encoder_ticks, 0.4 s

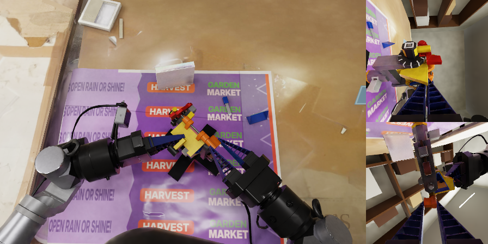R joints 1 -43 30 -109 -155 26 -27, 346 -39 211, 56 83 -3, -82 55 17, 27. L joints 2 28 -11 -100 125 48 105, 353 46 200, 51 -86 6, -6 4 100, 5. Camera 153 -4 862, 34 7 -94, 21 -98 0
2058,1557,2387,805,281,2348,1740,27,2074,2361,1919,908,3471,2595,3245,5

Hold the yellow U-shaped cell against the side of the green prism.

2047,1540,2419,809,207,2339,1853,0,2074,2361,1919,908,3471,2595,3245,0
